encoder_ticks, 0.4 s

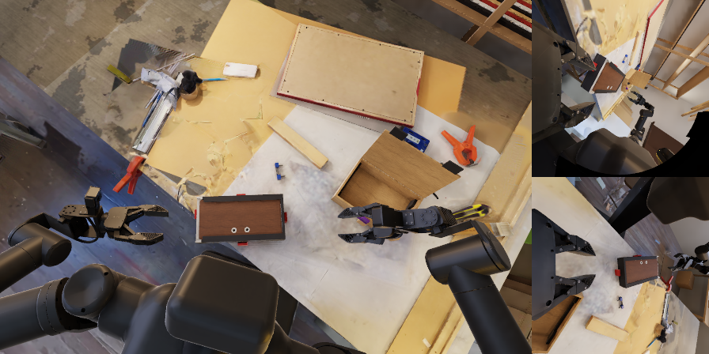R joints 62 -96 -59 -119 -40 8 73, 337 -211 149, -19 59 -78, 95 31 0, 47. L joints 100 53 50 -126 65 -14 -64, 157 265 115, 33 -93 -18, -78 -37 50, 79. Camera 158 -38 957, 27 9 -96, 36 -93 1
2752,958,1378,693,1595,2138,2880,47,3184,2646,2619,618,2791,1891,1322,79

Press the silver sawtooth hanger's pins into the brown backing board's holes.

2752,958,1378,693,1595,2138,2880,46,3134,2604,2630,618,2672,1774,1330,80
